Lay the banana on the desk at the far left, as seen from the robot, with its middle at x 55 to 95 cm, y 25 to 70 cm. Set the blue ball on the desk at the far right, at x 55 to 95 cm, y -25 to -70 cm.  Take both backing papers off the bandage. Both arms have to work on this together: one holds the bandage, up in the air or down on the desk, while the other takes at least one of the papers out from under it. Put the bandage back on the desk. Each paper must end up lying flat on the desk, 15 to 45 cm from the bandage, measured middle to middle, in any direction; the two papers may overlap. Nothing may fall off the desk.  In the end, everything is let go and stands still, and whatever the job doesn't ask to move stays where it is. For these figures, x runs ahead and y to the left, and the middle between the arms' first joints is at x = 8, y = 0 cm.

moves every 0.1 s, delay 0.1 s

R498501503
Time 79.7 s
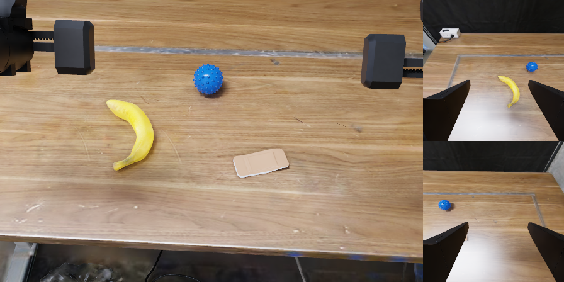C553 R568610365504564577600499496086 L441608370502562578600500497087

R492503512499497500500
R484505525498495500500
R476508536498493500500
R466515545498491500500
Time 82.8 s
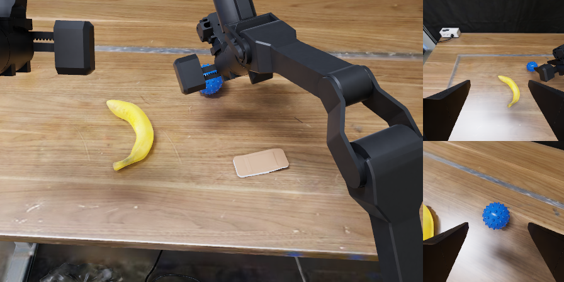C553 R501661414474575560592500540086 L441609370502562578600500497086

R496513507498499499500
R496510504
R497510505498500499500
R496511506
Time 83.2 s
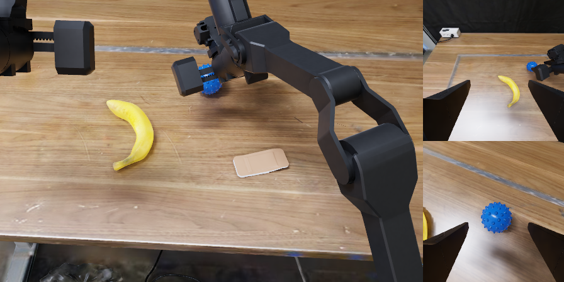C553 R500666416474577558591500540086 L441609370502562578600500497086

R496512508498500499500
R496509505
R497508506
R496510507
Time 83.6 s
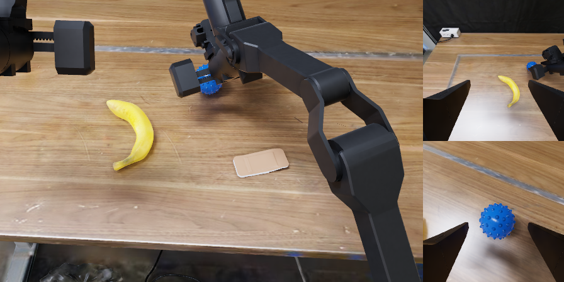C553 R499670418475578557591500540086 L441609370502562578600500497086

R496513508
R496509506
R497507505
R497506506
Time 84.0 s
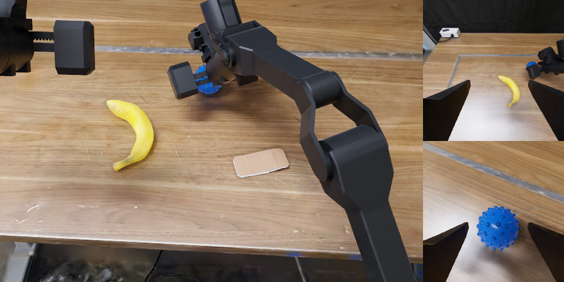C553 R498674421475578557591500540086 L441609370502562578600500497086

R498504504500500500495
R501503501500500500495
R500500500500500500492
R500500500500500500492
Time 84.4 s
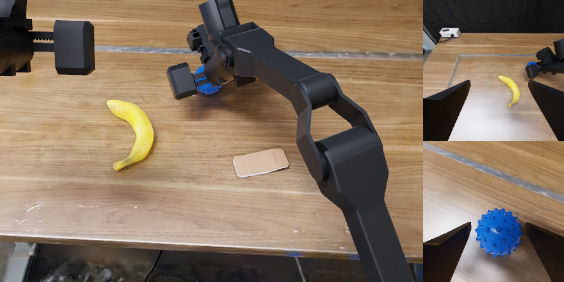C553 R497675422475578557591500540079 L441609370502562578600500497086

R499499500500500500495
R501502499499500500492
R500501500500500500492
R500501500500500500492
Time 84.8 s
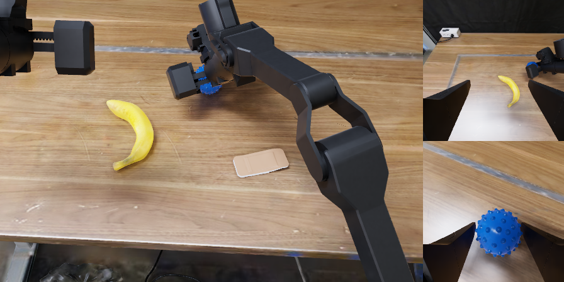C553 R497675422475579557591500540060 L441609370502562578600500497086

R500501500500500500492
R500501499500499500492
R500501499500500500492
R499500500500500500492
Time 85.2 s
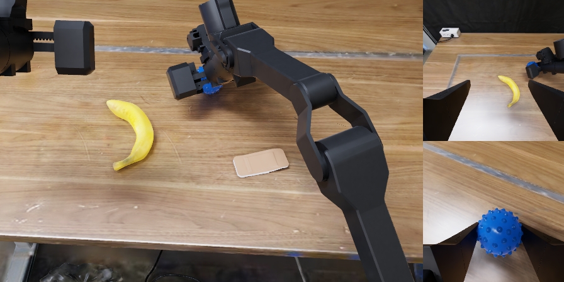C553 R497675422475578557591500540054 L441609370502562578600500497086

R500500500499500500495
R500499500500500500492
R500500500500500500495
R499501500500500500495
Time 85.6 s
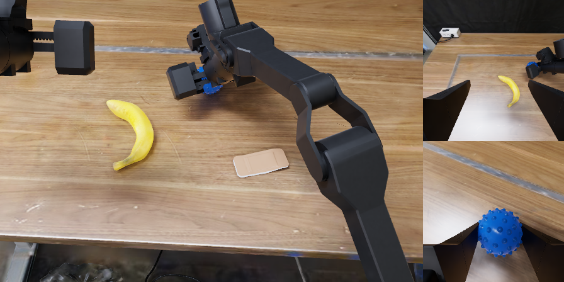C553 R497675422475578557591500541052 L441609370502562578600500497086

R503492497500500500506
R506485495
R513472486
R523464479
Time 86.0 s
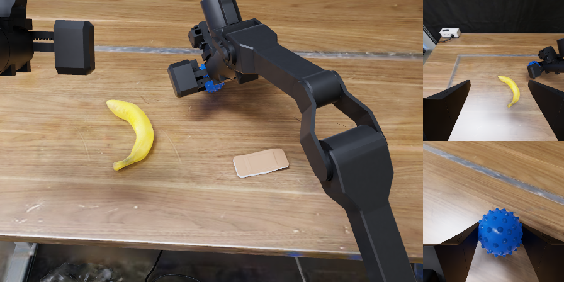C553 R500669419475579557592500540052 L441609370502562578600500497086

R516477485
R505492495
R498501499
R498501499
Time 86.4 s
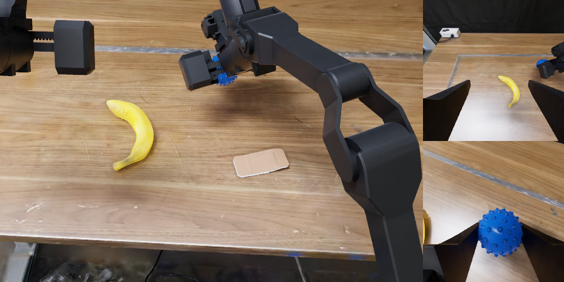C553 R504663416475578557592500540052 L441609370502562578600500497086

hold
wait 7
R512501503500502500500
R544504512500508499500
R587507520500517499500
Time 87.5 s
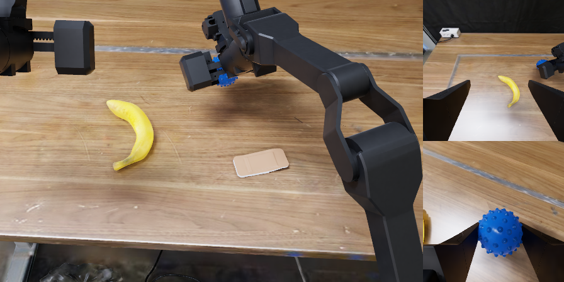C553 R509664417477579557593500537052 L441609370502562578600500497086

R621509519500524500500
R640511508500528500500
R641512494500528500500
R627510482500526500500
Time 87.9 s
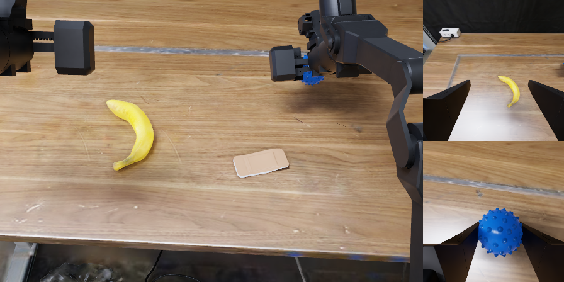C553 R563668419500579561600499501052 L441609370502562578600500497086

R599508477500521500500
R560506482500513500500
R524502492500505500500
R503499498
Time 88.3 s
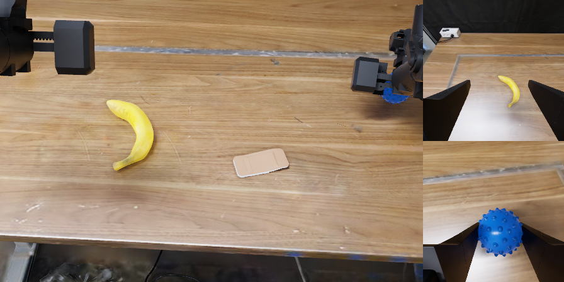C553 R590670412513579560598499481052 L441609370502562578600500497086

hold
hold
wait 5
L501503503499499499500
L505512510495497497500
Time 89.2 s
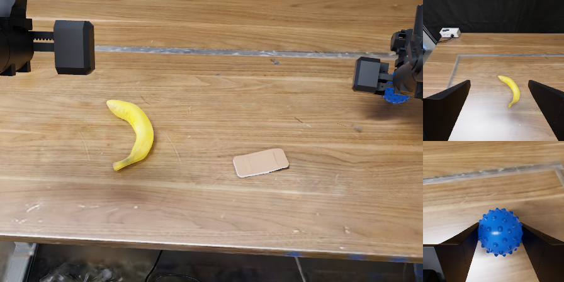C553 R590670412512579560598499481052 L441609371502563578600500497086

L510523519491493494500
L516534526488490491500
L521545530485487491500
L525554531483485492500
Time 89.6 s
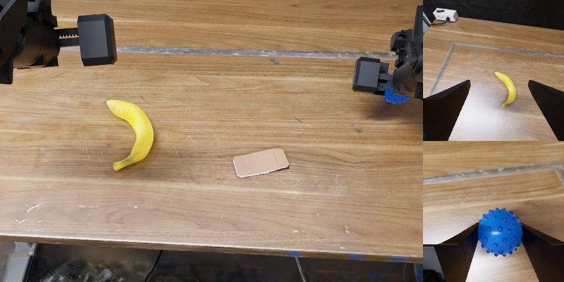C553 R590670412512579560598499481052 L448622380499574567599491511086

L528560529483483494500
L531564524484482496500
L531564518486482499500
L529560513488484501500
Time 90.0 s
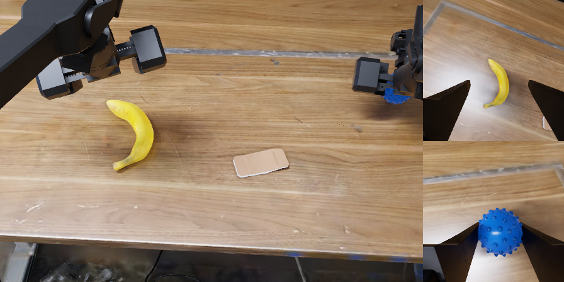C553 R590670412512579560598499481052 L460647389489587547593492537086

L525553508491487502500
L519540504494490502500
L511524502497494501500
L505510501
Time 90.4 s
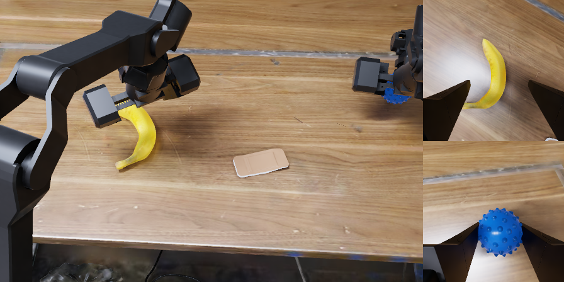C553 R590670412512579560598499481052 L468664391480591536586499550086

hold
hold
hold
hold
